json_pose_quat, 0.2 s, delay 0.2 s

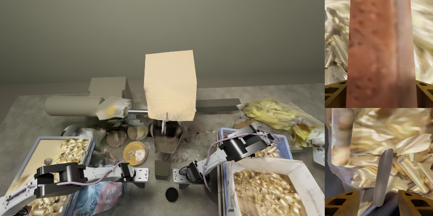R 134 -471 185, 0 8 -100, -12 -99 -8, 39. L -190 648 293, 3 48 -88, 100 -5 0, 59. Camera -146 -20 1120, 55 2 -84, 3 -100 -1
{"right": {"position": [0.134, -0.471, 0.185], "rotation": [0.039, -0.997, 0.060, 0.003], "gripper": 0.039}, "left": {"position": [-0.190, 0.648, 0.293], "rotation": [0.169, -0.704, -0.667, -0.178], "gripper": 0.059}}

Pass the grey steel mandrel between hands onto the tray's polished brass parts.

{"right": {"gripper": 0.038}, "left": {"position": [-0.186, 0.646, 0.284], "rotation": [0.159, -0.704, -0.670, -0.175], "gripper": 0.038}}
